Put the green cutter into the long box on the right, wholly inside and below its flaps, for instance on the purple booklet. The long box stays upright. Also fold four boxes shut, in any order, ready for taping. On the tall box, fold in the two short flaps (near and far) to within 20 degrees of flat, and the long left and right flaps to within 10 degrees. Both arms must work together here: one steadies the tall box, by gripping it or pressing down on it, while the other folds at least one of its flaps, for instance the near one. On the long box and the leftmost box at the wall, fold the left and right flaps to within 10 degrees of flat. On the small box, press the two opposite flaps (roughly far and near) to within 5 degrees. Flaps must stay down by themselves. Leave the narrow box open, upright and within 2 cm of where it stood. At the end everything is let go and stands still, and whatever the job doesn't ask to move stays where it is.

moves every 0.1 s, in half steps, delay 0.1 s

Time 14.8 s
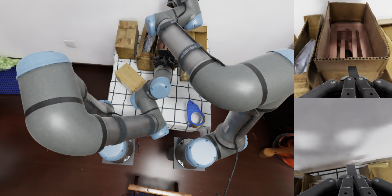C572 R541684433512586549597500477000 L525695370519555582597500478001

R499552496
R498536492
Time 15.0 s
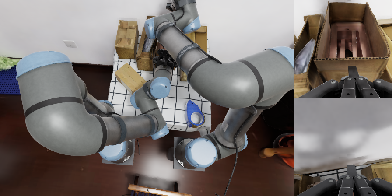C572 R541691433512586550597500477000 L525695370519555582597500478001

R494518477
R491512461496500501500
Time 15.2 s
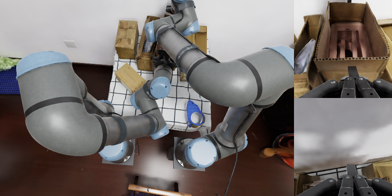C572 R541693432512586549597500477000 L525695370519555582597500478001

R488516449483500505500
R487524447469500509500
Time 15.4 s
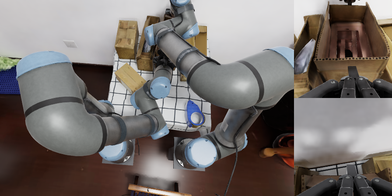C572 R540695427512588546597499477000 L525695370519555582597500478001

R487536454463500510500
R491540461465500510500
